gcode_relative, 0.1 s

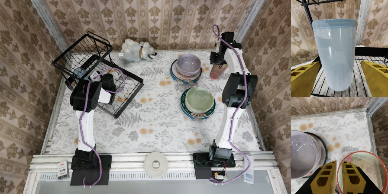R 539 -390 126, 45 -6 -89, -13 -99 0, 9. L 454 379 90, 44 90 -5, 90 -44 -2, 93. Camera -162 8 948, 50 2 -87, -1 -100 -3

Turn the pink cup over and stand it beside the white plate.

T1 G91 G1 X-0.9 Y0.5 Z-0.8 A0.0 B0.0 C0.0 S43.9
T2 G91 G1 X2.7 Y5.0 Z0.3 A0.1 B-0.1 C0.9 S92.2
